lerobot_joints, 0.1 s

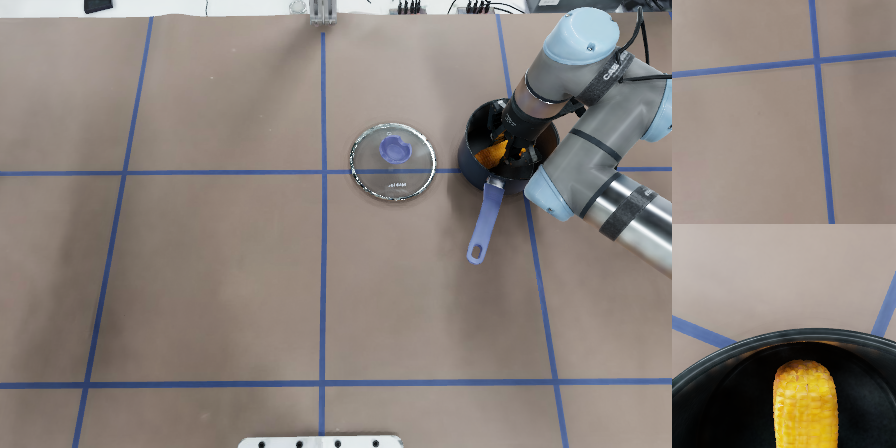R joints 52 -58 73 -72 123 118, 618 -353 32, 0 0 -100, -94 -35 0, 34. L joints -90 -84 -95 -92 -134 4, 452 844 209, 0 3 -100, -9 -100 -3, 88. Camera 205 -32 784, 34 0 -94, -1 -100 0
{"right_j1.pos": 51.7, "right_j2.pos": -58.5, "right_j3.pos": 73.1, "right_j4.pos": -72.4, "right_j5.pos": 123.0, "right_j6.pos": 118.2, "right_grip.pos": 39, "left_j1.pos": -89.6, "left_j2.pos": -83.8, "left_j3.pos": -95.3, "left_j4.pos": -92.2, "left_j5.pos": -134.3, "left_j6.pos": 3.9, "left_grip.pos": 100}

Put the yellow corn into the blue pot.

{"right_j1.pos": 51.6, "right_j2.pos": -58.5, "right_j3.pos": 72.8, "right_j4.pos": -72.2, "right_j5.pos": 122.9, "right_j6.pos": 118.3, "right_grip.pos": 0, "left_j1.pos": -89.6, "left_j2.pos": -83.8, "left_j3.pos": -95.3, "left_j4.pos": -92.2, "left_j5.pos": -134.3, "left_j6.pos": 3.9, "left_grip.pos": 100}
